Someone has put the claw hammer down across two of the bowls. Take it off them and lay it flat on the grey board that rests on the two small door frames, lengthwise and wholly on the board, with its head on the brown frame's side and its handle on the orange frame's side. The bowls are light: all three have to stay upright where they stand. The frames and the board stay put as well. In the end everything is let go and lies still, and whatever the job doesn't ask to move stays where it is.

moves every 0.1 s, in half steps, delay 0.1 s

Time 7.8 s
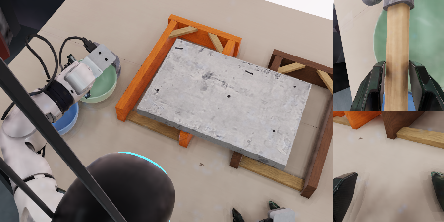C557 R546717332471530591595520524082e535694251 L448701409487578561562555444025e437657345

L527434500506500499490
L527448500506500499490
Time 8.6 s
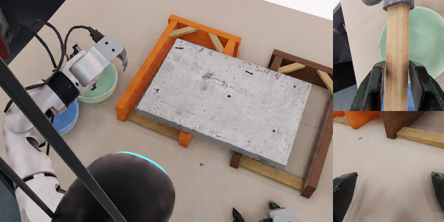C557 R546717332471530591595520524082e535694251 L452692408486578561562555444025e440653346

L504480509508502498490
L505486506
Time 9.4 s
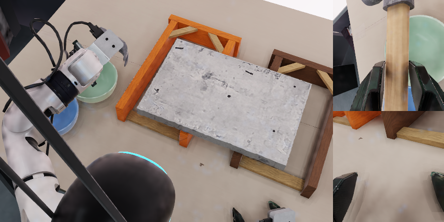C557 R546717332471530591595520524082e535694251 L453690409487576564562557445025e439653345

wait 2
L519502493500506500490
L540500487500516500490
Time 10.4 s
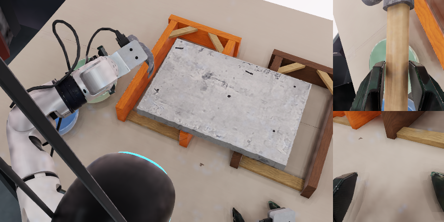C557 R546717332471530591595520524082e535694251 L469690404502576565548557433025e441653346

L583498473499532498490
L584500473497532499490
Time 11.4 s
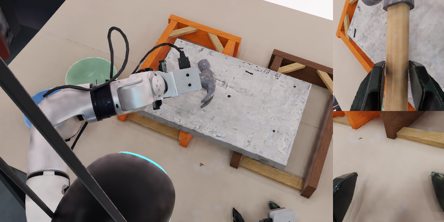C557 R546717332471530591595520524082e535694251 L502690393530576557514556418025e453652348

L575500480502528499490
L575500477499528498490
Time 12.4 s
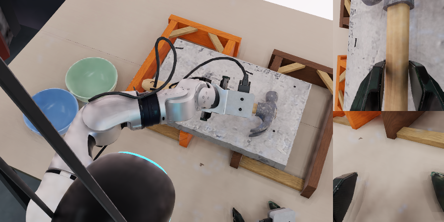C557 R546717332471530591595520524082e535694251 L537693381553576537475555420025e472653345

L527510496502508499490
L530514492499510498490
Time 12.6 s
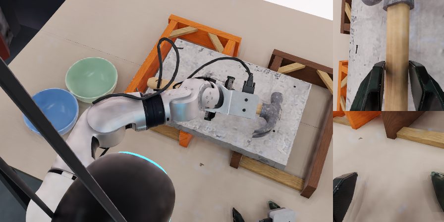C557 R546717332471530591595520524082e535694251 L539693381555576536474556422025e474653345

L523516493497510499490
L514512498
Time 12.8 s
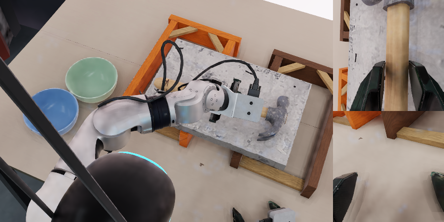C557 R546717332471530591595520524082e535694251 L542694380556575534471556423025e476654344

L506514499
L502516499
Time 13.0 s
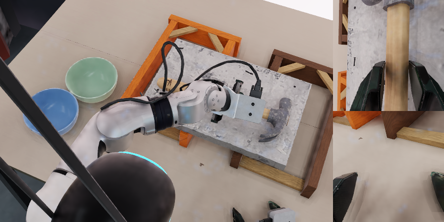C557 R546717332471530591595520524082e535694251 L543695380557575533470556423025e477655343

L501520497
L502518499
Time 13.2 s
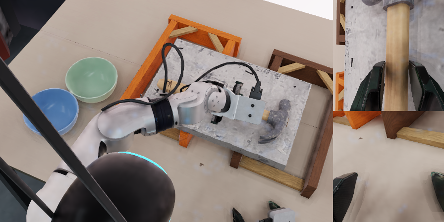C557 R546717332471530591595520524082e535694251 L543696380557576532469556423025e477655343

L503516496
L503510496
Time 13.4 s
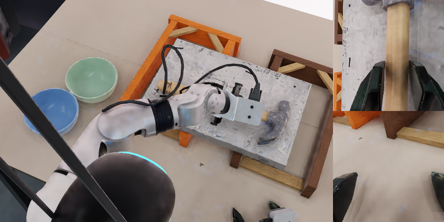C557 R546717332471530591595520524082e535694251 L543698380557576533469556423025e477656343

L503506496
L503502496500500500514
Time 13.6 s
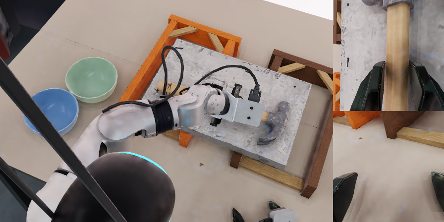C557 R546717332471530591595520524082e535694251 L543698380557576533469556423025e477657343

L503502496500500500512
L503504496498500501510
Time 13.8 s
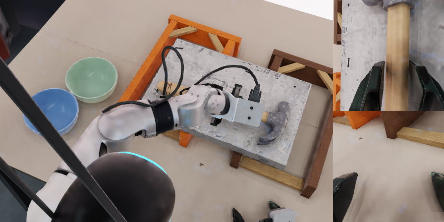C557 R546717332471530591595520524082e535694251 L543698380557575533470557424031e477657343

L499510494
L497510495
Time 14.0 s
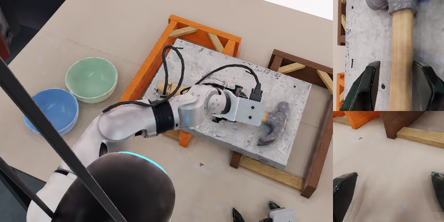C557 R546717332471530591595520524082e535694251 L544697381558574534470558424036e478656343

L497510495
L497508495
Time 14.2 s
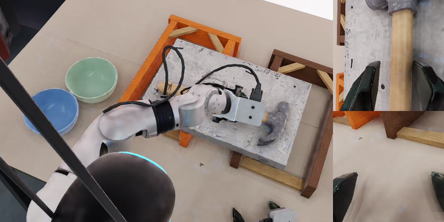C557 R546717332471530591595520524082e535694251 L544697380557575533470557424036e478656343

L497506499
L499506498
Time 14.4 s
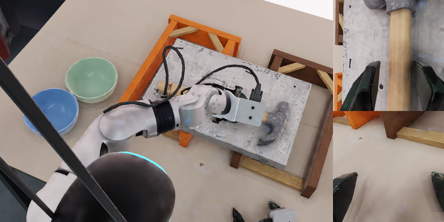C557 R546717332471530591595520524082e535694251 L543698380557575533470557424036e478656343

L499504498
hold
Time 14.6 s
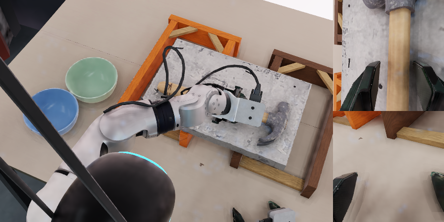C557 R546717332471530591595520524082e535694251 L543698380557575533470556423036e478656343

hold
L489488496
L479472493
L473452482500502500509
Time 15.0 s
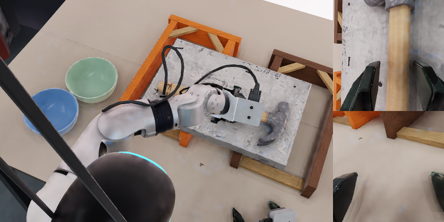C557 R546717332471530591595520524082e535694251 L541697381556576533470556423036e476656343

L474436473501504497509
L471430467499504498508
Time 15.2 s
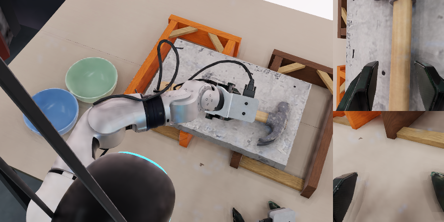C557 R546717332471530591595520524082e535694251 L538693380556576534470556423042e472653345

L469426464
L475438467
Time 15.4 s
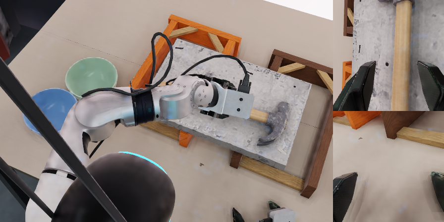C557 R546717332471530591595520524082e535694251 L535687378556576534470556423047e468649346

L482452473
L493472481
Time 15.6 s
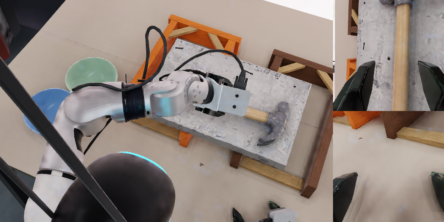C557 R546717332471530591595520524082e535694251 L533682377556576534470556423047e466646347

L500484491
L503490496
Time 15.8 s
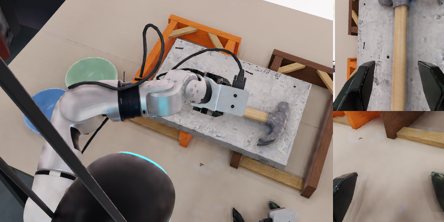C557 R546717332471530591595520524082e535694251 L531680375556576533469555423047e464644347

L504490498
L504490498
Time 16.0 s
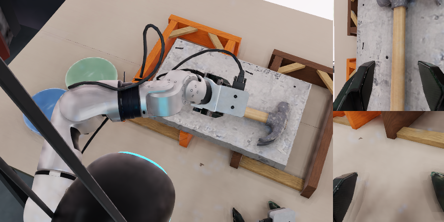C557 R546717332471530591595520524082e535694251 L531680374555577532469555423047e464644347

L504490498
L502492499
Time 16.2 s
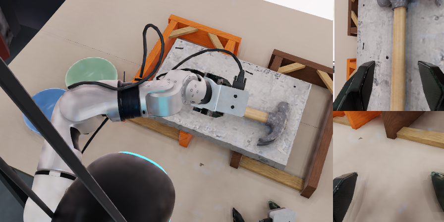C557 R546717332471530591595520524082e535694251 L531680374556576532469555423047e464644347

L501494502
L501498502
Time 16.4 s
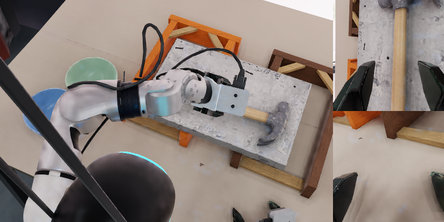C557 R546717332471530591595520524082e535694251 L532679374556576532469555423047e464644347

hold
hold
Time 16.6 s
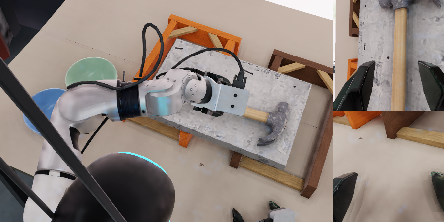C557 R546717332471530591595520524082e535694251 L532679374556576532469555423047e464644347

hold
hold
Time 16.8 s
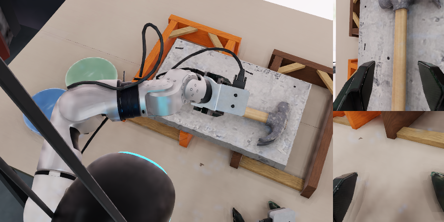C557 R546717332471530591595520524082e535694251 L532679374557576532469556423047e464644347

hold
hold
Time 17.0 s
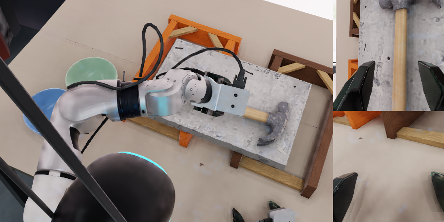C557 R546717332471530591595520524082e535694251 L532679374557576532469556423047e464644347

hold
hold
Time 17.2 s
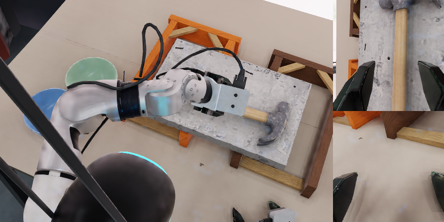C557 R546717332471530591595520524082e535694251 L532679374557576532469556423047e464644347

hold
hold
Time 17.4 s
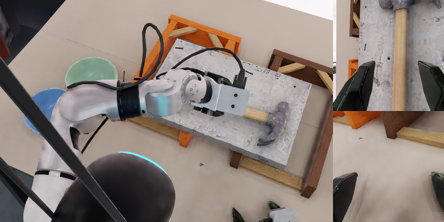C557 R546717332471530591595520524082e535694251 L532679374557576532469556423047e464644347

hold
hold
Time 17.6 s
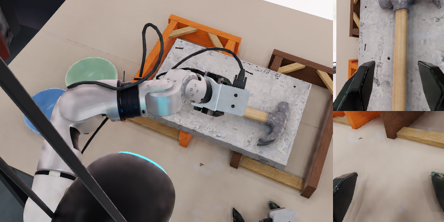C557 R546717332471530591595520524082e535694251 L532679374557576532469556423047e464644347

done
